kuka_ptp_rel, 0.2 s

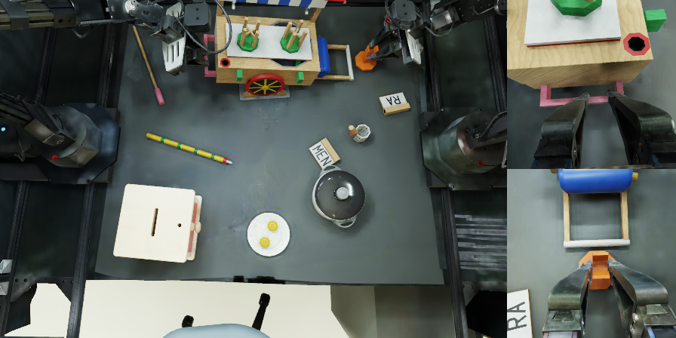R joints -77 7 49 66 49 -133, 245 -257 49, -5 70 -71, 100 8 1, 16. L joints 42 -6 43 -43 30 71, 193 154 101, 4 -58 -82, -100 -6 -1, 20. Camera -239 26 818, 22 1 -97, 2 -100 -1

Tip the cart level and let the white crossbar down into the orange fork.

R: GRIP(0.0)
L: PTP_REL {A1 0.01, A2 0.74, A3 0.55, A4 -1.63, A5 -0.90, A6 1.78}
L: GRIP(19.8)
